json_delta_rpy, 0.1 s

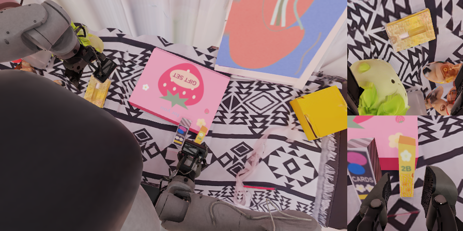R 303 -127 112, 87 12 -48, 14 -99 0, 37. L 310 290 203, -3 -20 -98, -100 4 2, 111. Camera 182 -94 1009, 18 10 -98, 52 -86 1

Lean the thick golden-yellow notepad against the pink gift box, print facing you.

{"left": {"position": {"x": -1.6, "y": 1.8, "z": -9.6}, "rotation": {"roll": 1.4, "pitch": -0.2, "yaw": -3.9}, "grip": 0.89}}
